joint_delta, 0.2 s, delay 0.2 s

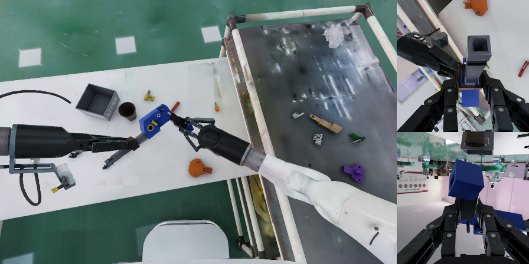R joints 45 -56 -66 54 4 -46 109, 376 29 201, 52 82 -25, -85 52 -7, 23. L joints -52 28 37 -66 51 74 140, 287 165 261, 14 -80 -58, 42 58 -70, 31. Camera 138 0 809, 32 -6 -95, -2 -100 5

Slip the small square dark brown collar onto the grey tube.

R500500500500500500500477 L476522511512518500488469
